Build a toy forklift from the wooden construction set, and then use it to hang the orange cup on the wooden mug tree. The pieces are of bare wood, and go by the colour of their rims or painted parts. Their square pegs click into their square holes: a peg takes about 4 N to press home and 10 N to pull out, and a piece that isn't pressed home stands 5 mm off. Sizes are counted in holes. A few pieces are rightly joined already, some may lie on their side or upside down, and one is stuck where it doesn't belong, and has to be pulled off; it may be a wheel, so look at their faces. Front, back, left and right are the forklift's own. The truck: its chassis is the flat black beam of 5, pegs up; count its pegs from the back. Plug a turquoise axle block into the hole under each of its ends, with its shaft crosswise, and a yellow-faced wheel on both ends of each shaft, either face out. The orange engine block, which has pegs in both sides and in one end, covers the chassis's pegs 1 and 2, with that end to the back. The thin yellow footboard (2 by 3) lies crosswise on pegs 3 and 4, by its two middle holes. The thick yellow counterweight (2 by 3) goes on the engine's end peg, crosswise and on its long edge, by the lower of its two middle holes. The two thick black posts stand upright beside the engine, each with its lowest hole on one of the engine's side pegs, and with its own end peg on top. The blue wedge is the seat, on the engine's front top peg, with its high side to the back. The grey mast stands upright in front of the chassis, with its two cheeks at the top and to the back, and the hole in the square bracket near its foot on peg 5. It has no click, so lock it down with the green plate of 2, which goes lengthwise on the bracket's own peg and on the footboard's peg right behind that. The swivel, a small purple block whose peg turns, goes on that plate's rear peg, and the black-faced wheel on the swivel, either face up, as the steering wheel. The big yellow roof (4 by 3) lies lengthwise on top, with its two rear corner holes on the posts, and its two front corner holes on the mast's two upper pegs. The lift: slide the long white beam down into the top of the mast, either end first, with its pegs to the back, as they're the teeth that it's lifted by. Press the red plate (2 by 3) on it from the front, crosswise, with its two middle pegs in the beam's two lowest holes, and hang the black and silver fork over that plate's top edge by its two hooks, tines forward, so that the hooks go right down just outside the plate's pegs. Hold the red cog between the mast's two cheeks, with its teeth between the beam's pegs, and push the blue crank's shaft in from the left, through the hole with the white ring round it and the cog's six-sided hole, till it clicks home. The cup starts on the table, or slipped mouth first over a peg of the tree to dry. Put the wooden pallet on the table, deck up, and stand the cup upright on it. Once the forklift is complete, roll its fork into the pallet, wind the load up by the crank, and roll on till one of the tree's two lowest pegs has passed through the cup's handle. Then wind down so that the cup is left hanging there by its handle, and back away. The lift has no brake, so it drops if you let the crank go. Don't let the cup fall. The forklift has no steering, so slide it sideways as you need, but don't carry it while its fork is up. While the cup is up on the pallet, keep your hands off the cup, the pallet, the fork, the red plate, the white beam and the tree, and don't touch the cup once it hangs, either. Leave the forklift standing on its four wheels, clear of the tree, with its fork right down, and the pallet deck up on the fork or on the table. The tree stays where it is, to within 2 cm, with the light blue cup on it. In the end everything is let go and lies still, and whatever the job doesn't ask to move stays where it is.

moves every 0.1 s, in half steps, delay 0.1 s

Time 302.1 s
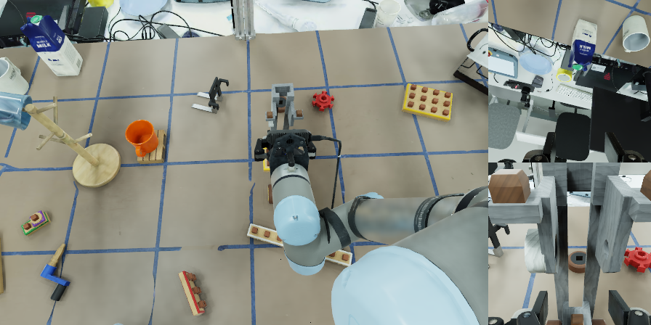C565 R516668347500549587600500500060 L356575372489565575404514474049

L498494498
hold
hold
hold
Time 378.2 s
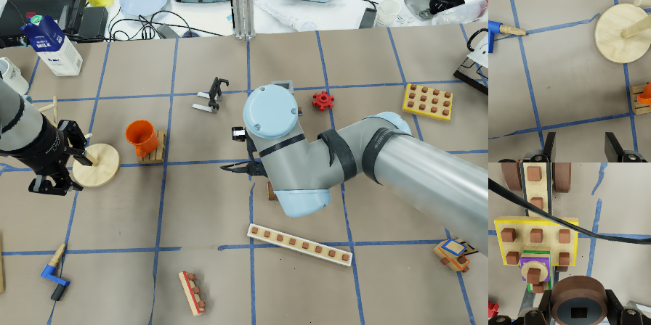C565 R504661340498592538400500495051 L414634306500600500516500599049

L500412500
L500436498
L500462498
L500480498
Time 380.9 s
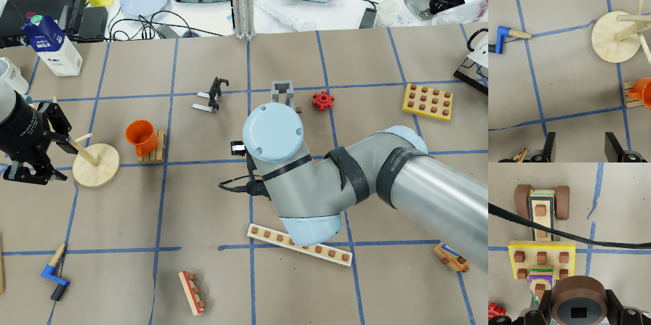C565 R504655328498592538400500495051 L414622306500600500516500599049

R500492484
R500494484
R500494486
R500496488
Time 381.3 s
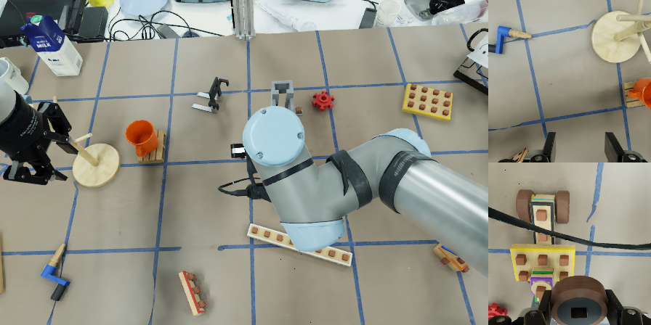C565 R504654326498592538400500495051 L414622306500600500516500599049

R500496488
R498496490
R498496490
R498496492
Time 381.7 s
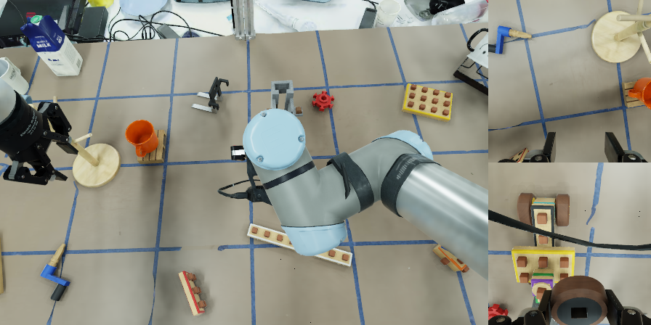C565 R504654325498592538400500495051 L414622306500600500516500599049

R500496492
R500496492
R500498492
R500498492
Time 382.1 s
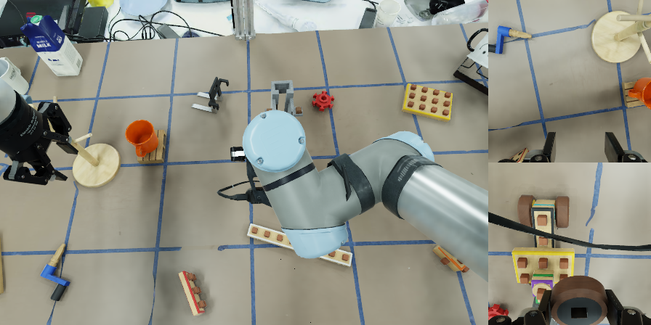C565 R504653324498592538400500495051 L414622306500600500516500599049

R500498492
R500498492
R500496492
R500498492
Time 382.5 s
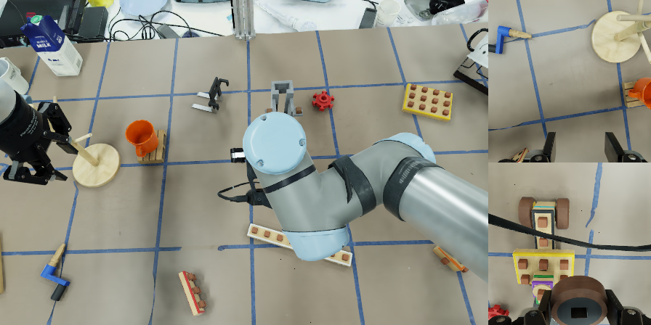C565 R504653323498592538400500495051 L414622306500600500516500599049

R500498494
R498500496
hold
hold
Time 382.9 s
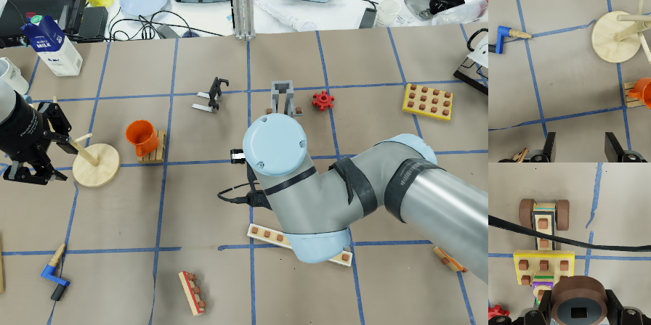C565 R504652322498592538400500495051 L414622306500600500516500599049

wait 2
R544524540500512500490
R633566603500534500490
R681590632500546500490
R663580614500540500490
R621558581500530500490
R570534545500516500490
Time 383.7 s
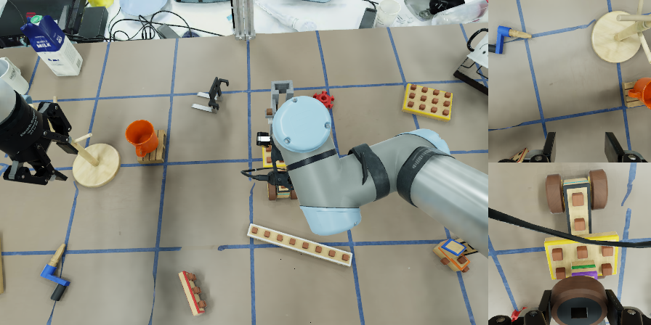C565 R520660335503592538400500510051 L414622306500600500516500599049

R536518522500508500490
R518510510
R508506506
R504504502
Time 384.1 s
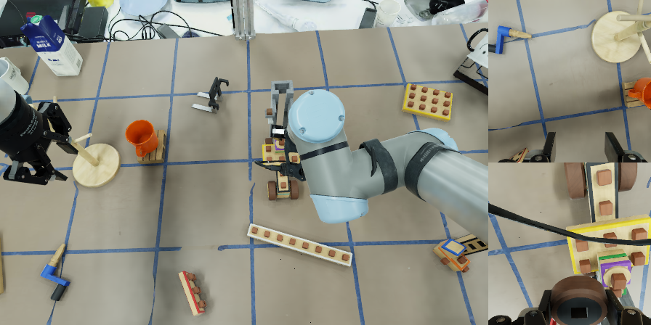C565 R527663339505592538401500515051 L414622306500600500516500599049

hold
hold
hold
hold
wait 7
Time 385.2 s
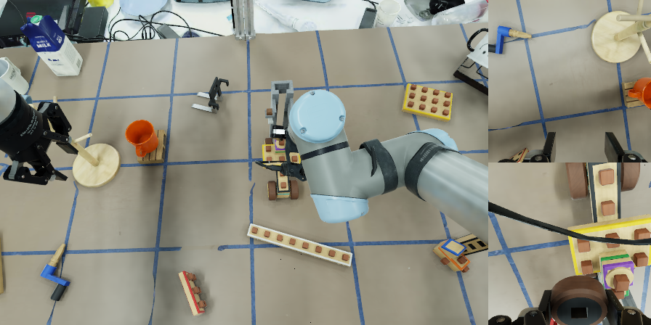C565 R527664339505592538401500515051 L414622306500600500516500599049

R492498502500498500490
R484498504500496500490
R478498504500492500490
R474500506500492500490
R472504504498490500490
R474504504498490500490
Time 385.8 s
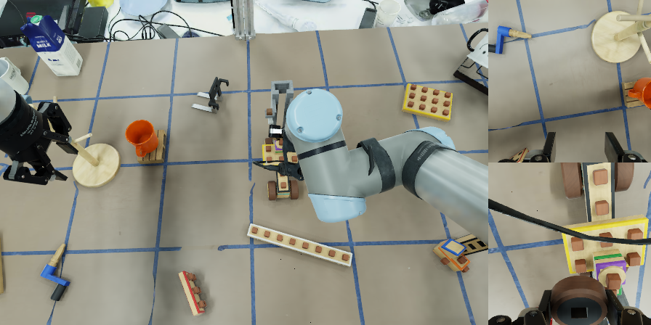C565 R525663339505592538401500513051 L414622306500600500516500599049

R474504504498492500490
R478504504498492500490
R480504504498492500490
R482504504498494500490
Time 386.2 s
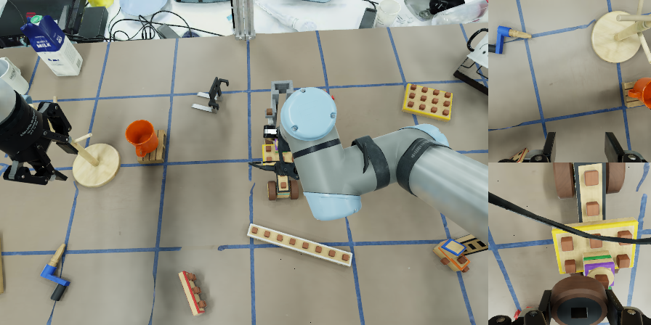C565 R522663340503593538400500509051 L414622306500600500516500599049

R482504504500494500490
R484504504
R486502502500496500490
R486502504500496500490
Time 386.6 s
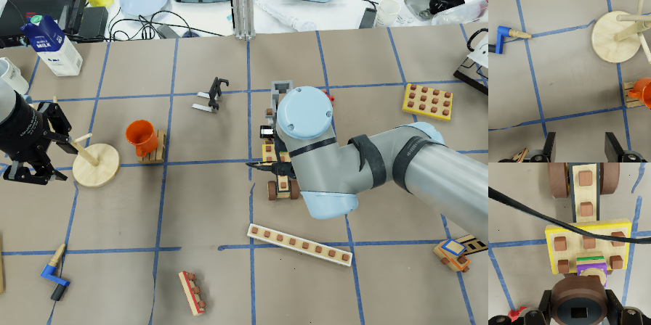C565 R520664340502593537400500507051 L414622306500600500516500599049

R488502502
R490502502498496500490
R490504502
R492504502498496498490
